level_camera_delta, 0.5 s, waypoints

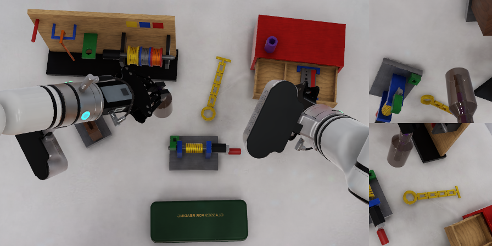R 162 812 254, -12 87 48, 43 -39 81, 21. L -40 815 275, 66 67 33, -45 1 89, 7. Camera 916, 0 96 26, 100 0 0

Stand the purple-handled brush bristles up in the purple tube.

R456479469527498516499 L500500500500500500493
